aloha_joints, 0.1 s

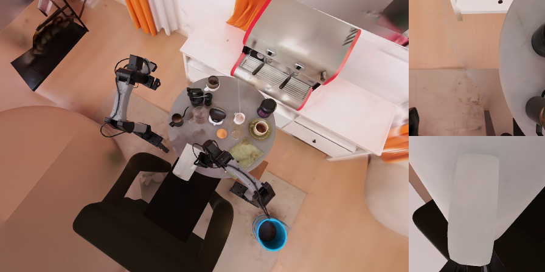R joints 75 89 71 -44 -37 67, -6 -21 189, -49 53 -69, 13 -75 -65, 15. L joints 14 76 97 -83 6 12, 272 451 312, 48 1 -87, 2 -100 0, 98. Camera -78 -115 1263, 22 13 -97, 51 -86 0
[0.244, 1.324, 1.701, -1.450, 0.104, 0.204, 1.00, 1.317, 1.546, 1.245, -0.764, -0.651, 1.168, 0.16]

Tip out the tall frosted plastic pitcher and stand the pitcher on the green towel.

[0.244, 1.324, 1.701, -1.450, 0.104, 0.204, 1.00, 1.324, 1.544, 1.212, -0.728, -0.663, 1.240, 0.00]
